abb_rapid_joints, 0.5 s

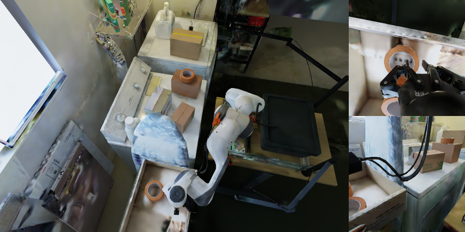R joints 76 49 -16 -64 11 111 52, 301 700 46, 0 -1 -100, -17 99 -1, 50. Camera 277 834 1257, 13 -50 -85, -97 -24 -1
MoveAbsJ [76.5,49.1,-15.6,-64.1,10.8,111.0,51.6], vmax, fine, tool0;
g_MoveTo 50.1;

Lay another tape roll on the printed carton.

MoveAbsJ [77.0,49.1,-16.0,-65.1,10.6,113.1,52.9], vmax, fine, tool0;
g_MoveTo 0.0;
